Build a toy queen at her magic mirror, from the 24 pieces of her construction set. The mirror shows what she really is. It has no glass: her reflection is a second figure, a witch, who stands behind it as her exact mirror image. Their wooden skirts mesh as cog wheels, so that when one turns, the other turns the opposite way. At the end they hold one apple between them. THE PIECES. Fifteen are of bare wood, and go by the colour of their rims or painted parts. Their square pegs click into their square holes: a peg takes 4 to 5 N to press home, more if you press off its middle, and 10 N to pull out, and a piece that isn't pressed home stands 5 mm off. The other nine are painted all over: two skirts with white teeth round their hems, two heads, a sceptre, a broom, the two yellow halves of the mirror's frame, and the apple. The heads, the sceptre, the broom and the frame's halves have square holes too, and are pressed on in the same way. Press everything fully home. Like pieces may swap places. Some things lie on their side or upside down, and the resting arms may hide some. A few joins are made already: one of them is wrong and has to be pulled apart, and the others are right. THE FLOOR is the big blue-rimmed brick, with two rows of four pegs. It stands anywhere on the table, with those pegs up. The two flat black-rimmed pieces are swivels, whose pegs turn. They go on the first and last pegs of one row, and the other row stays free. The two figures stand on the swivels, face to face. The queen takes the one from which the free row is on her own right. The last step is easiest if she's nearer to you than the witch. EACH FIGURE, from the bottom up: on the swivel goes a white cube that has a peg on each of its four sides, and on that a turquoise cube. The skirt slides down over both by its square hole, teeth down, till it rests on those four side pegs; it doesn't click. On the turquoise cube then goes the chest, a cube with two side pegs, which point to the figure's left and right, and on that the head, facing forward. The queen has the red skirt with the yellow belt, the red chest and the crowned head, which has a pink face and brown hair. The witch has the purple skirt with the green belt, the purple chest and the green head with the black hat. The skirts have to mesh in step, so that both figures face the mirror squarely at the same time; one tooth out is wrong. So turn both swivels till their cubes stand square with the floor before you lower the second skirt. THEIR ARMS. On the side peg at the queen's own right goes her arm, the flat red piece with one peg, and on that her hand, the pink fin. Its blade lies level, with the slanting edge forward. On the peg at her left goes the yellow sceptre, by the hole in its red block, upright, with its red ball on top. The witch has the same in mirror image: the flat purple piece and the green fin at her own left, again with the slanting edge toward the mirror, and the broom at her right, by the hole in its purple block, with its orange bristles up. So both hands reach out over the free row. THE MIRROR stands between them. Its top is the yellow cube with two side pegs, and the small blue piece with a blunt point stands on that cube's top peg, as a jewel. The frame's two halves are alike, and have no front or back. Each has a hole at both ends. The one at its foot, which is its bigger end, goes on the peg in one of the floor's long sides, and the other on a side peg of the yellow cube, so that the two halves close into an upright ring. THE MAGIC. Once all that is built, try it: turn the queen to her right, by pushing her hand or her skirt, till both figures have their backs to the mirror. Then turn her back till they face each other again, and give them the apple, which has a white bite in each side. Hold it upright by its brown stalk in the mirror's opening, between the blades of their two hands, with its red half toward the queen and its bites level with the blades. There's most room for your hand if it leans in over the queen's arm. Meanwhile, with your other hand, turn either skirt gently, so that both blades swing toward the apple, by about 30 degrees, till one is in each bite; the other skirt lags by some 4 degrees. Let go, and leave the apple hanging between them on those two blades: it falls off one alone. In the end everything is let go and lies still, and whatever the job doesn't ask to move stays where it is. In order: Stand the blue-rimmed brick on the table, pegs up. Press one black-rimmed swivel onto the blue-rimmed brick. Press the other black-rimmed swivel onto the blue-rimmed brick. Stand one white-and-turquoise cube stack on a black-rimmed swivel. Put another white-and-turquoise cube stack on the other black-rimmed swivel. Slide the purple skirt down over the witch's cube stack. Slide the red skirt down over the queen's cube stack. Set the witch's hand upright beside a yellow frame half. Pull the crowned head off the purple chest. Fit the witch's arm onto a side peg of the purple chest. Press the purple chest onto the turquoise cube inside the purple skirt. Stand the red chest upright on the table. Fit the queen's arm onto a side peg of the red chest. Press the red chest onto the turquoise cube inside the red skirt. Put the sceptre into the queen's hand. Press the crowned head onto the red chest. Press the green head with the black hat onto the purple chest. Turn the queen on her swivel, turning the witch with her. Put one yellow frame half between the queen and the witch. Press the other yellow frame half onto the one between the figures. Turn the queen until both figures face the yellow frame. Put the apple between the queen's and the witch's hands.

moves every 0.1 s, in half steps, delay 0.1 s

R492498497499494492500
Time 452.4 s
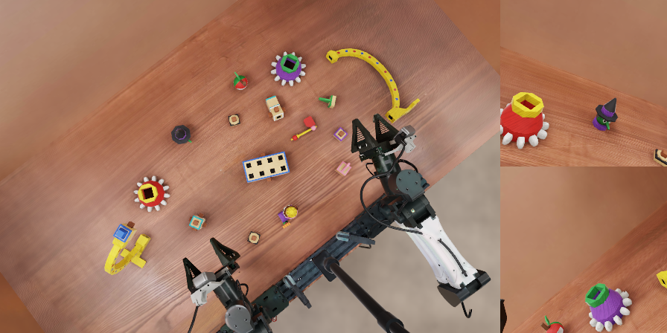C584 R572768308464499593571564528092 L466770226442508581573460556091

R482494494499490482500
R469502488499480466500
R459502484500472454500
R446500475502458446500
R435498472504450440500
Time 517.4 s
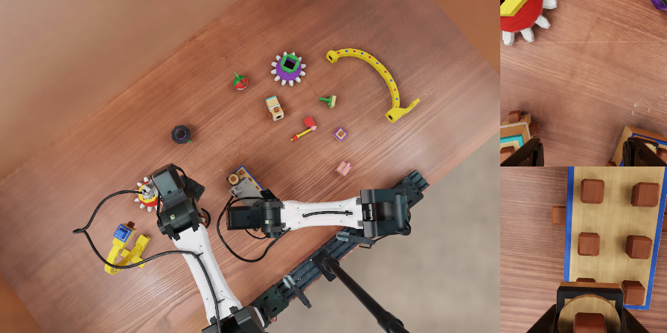C584 R504807252485597518576500565030 L456781261489597522549486586039

R507506491 L505532486489500494500
R504498488 L505532486489500494500
R501494488 L505532486489500494500
R501494488 L506532489491500495500
R501494488 L506530489491500495500
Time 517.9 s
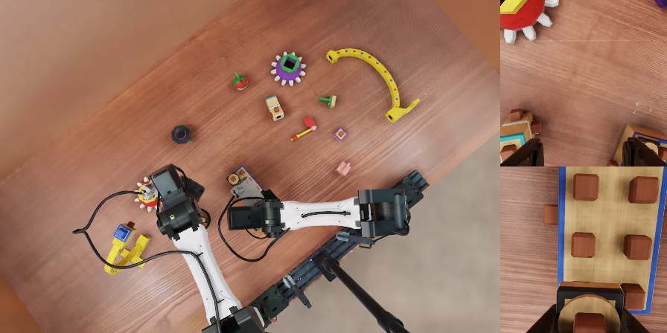C584 R504808253485597518576499565030 L456782260490597520549487586039

R501494488 L503522492492500497500
R501494488 L502514497
R503494490 L502514497
R503494492 L501514498
R502494497 L501512498
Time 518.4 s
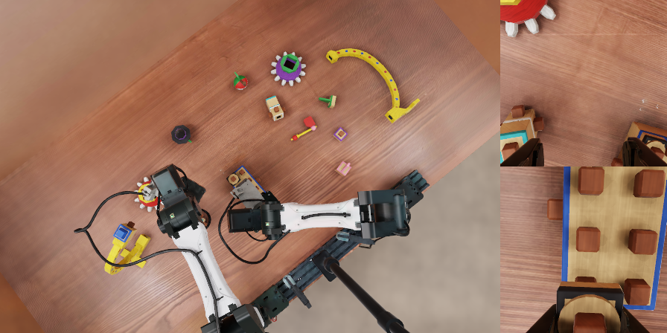C584 R504808251485597519576499565030 L457783260491598519549488586039

R501492498 L501512498
R501492498 L501512498
R501492498 L501512498
R500492497 L501512498
R500492497 L501512498
R498492499 L501512498
R500492500 L501510498
R500492500 L501506498
R498492499 L502504497
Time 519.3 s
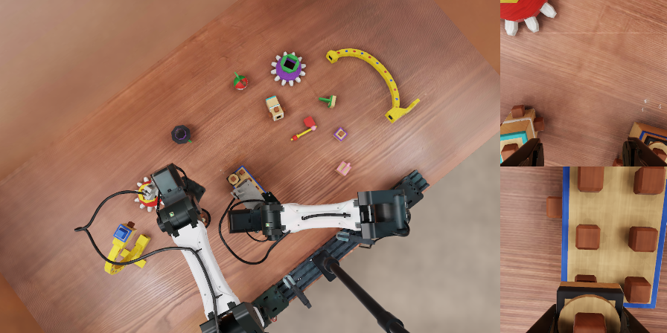C584 R505808251486597519576499565030 L457785260492598518549489586039

R498492499 L501504498
R498492499
R498492499
R500492500
R498492499
R498492499
R498492499
R498492499
R498492499
R500492500
R495494504502502504490
R488494506502502507490
R485496506504502508490
R491500505
R496504505503502500490
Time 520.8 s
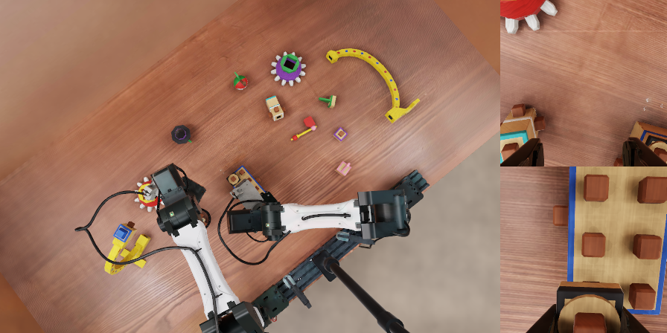C584 R503808252483596520577501564030 L457785259492598517549489586039

R500506503
R502510501
R502514501501500496490
R504518501501500493490
R504522501501500493490
R504526501501500493490
R507530501500500490490
R507532501500500490490
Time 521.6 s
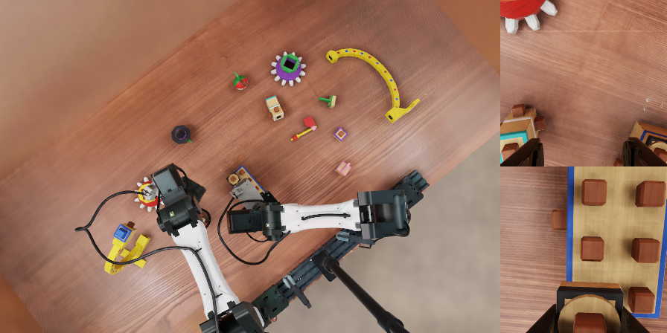C584 R503809252483596521577500564030 L457785259492598517549489586039

R507534501500500490490
R509532502500500490490
R509534502501500488490
R509534502501500488490
R509534502501500488490
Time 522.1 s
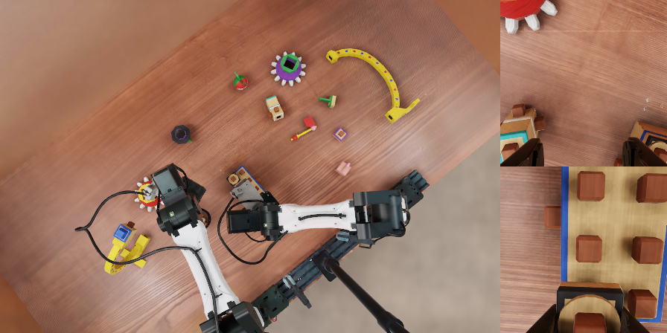C584 R504811252485597521577498564030 L457785259492598517549489586039

R509536502501500488490
R500500500500500500490
R500500500
hold
hold
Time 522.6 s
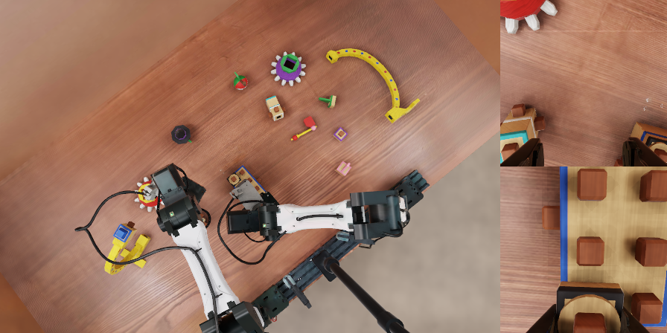C584 R504812252486597522577497564031 L457785259492598517549489586039

R503502500
R506506499
R508510499499498502490
R513516500
R516520499498496499490
R516520499498496496490
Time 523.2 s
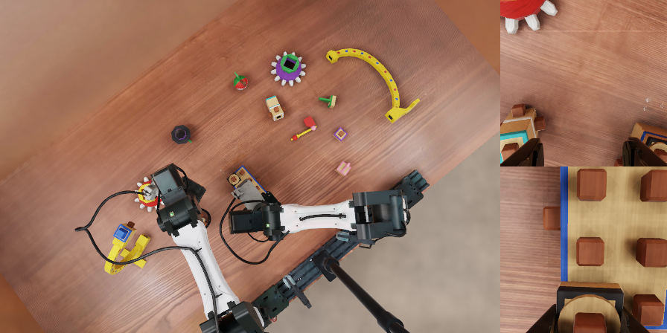C584 R504813252482596521577500564031 L457785259492598517549489586039

R520524498498496493490
R522528497497496488490
R522530497497496488490
R525534497498496486490
R529538495497496485490
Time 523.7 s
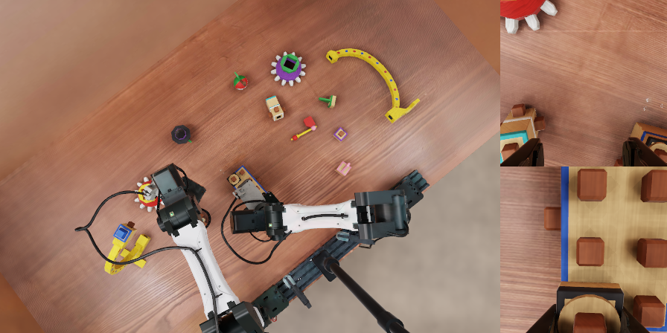C584 R504813252481596521577501564031 L457785259492598517549489586039

R532542495497496485490
R535546494495496484490
R538550494494496482490
R538550494494496482490
R541552494492498478490
R543554493491498475490
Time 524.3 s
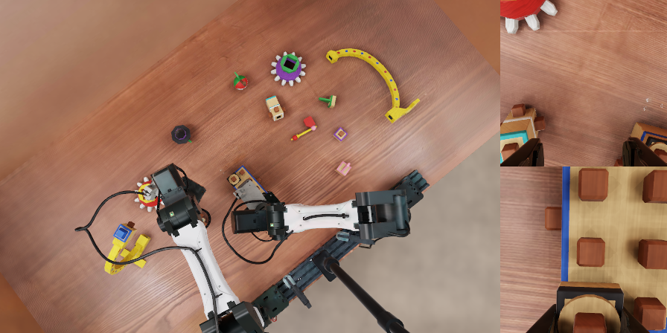C584 R504813252479595521576502565030 L457785259492598517549489586039

R543556493492498474490
R546558493494498472490
R549562492495498471490
R553564491495498471490
R553566491495498471490
R559570490493498469490
R564574489492498468490
R564574489492498468490
R569578490490498464490
R574582489488498463490
R574584489488498463490
R574584489488498463490
R574582489488498463490
R573582488488498463490
R573582488488498463490
R573582488488498463490
R574582489488498463490
R574582489488498463490
R574582489488498463490
R564572489490498467490
R555560492491498473490
R548552494493498477490
R538542494495498481490
R531532496494500485490
R522522497496500489490
R512512497498500493490
R504502498498500499490
R504502498
R507504498
R507504498
R507504498
R507504498
R507504498
R507504498
R507504498
R504504498
R504504498
R504504498
R504504498
R504504498
R504504498
R504504498
R504504498
R501504498
R501506498
R501504498
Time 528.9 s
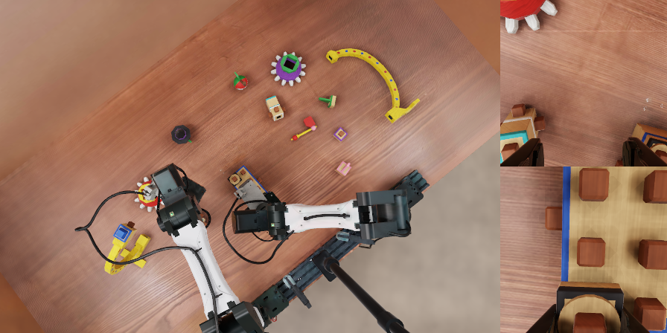C584 R504813252479596521576502565031 L457785259492598517549489586039

R503506500
R503506500
R503506500
R503506500
R503506500
R503504500
R503504500500500497514
R502504501500500497509
R502504501500500497507
R495500504
R495500504
R495500504
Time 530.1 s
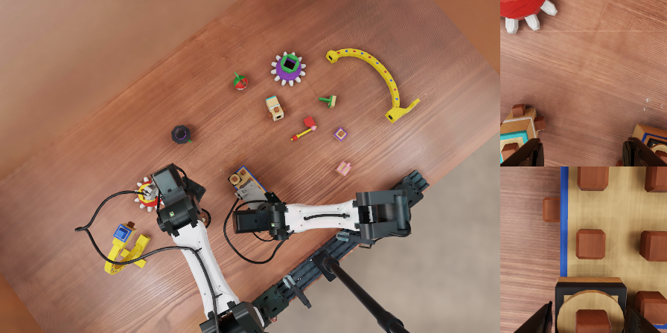C584 R505814251481596520576502565039 L457785259492598517549489586039

R495500504
R479462501501500511500
R464426497501500518500
R471404511501502518500 L505512494494512501500
R470384522500504520500 L509524489486524502500
R477380553501508518500 L512532481476544504500
R484388579501512516500 L510536475471560508500
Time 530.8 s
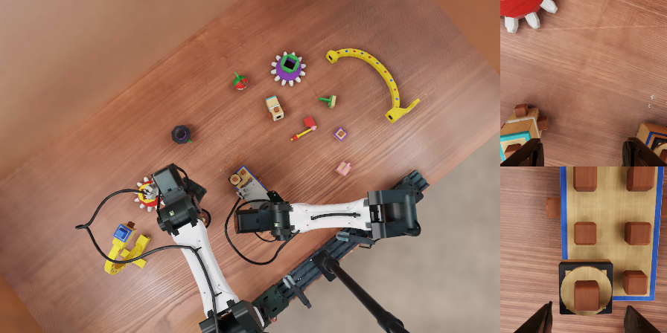C584 R507803253482596519577502563039 L458788258494599513555493583039

R493410613501514511500 L508534471467578510500
R497426632501514511500 L507534468466588511500
R501462645501514506500 L507536465463596509500
R505490651500512500500 L508536463462600506500
R506498652500512500540 L507536462462600503540
